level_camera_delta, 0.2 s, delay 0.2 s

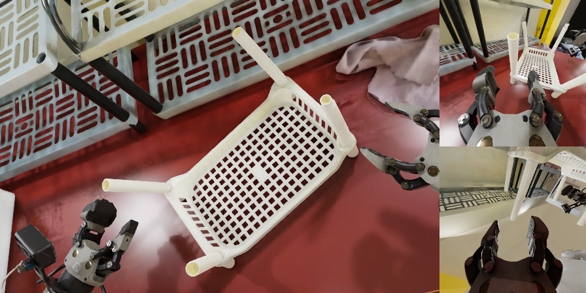R -40 594 267, -79 0 62, -59 27 -76, 61. L -466 627 206, 56 -1 83, 82 -11 -56, 61. Camera 748, -38 84 40, 91 41 0

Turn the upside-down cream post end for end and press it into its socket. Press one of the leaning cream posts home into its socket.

R492504501482500515499 L500500500500500500499
